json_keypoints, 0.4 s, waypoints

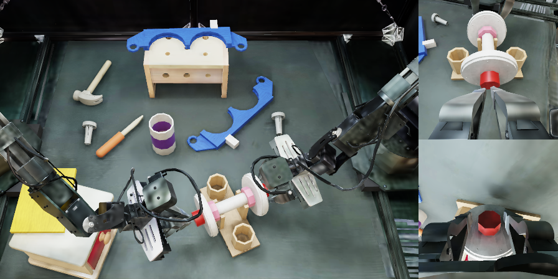R -110 -156 70, -1 54 -84, -89 -39 -24, 41. L -180 17 79, 27 -77 -58, -93 -35 3, 6. Camera -500 -11 857, 55 -3 -84, -2 -100 2
{"right": {"points": [-108.8, -220.8, 170.5, -82.4, -143.8, 77.1, -136.6, -167.4, 62.3]}, "left": {"points": [-212.7, 108.7, 148.6, -191.9, 12.3, 79.1, -168.0, 21.3, 78.4]}}

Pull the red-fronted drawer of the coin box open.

{"right": {"points": [-109.0, -220.5, 170.6, -82.3, -143.4, 77.3, -137.1, -167.2, 62.3]}, "left": {"points": [-188.2, 133.6, 168.6, -224.6, 36.7, 99.6, -161.5, 45.9, 84.6]}}
